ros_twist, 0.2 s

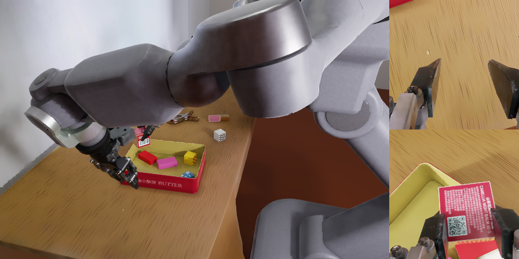R 518 100 108, 43 49 -76, 75 -66 0, 37. L 436 342 137, -11 -41 -91, -97 26 0, 45. Camera 121 877 643, 24 -83 -51, -96 -28 0

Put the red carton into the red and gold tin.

right_twist: {linear: {x: -0.043, y: 0.132, z: -0.144}, angular: {x: -0.01, y: 0.03, z: 0.09}}
right_gripper: {position: 0.032}
left_twist: {linear: {x: 0.000, y: 0.000, z: 0.000}, angular: {x: 0.00, y: 0.00, z: 0.00}}
left_gripper: {position: 0.045}
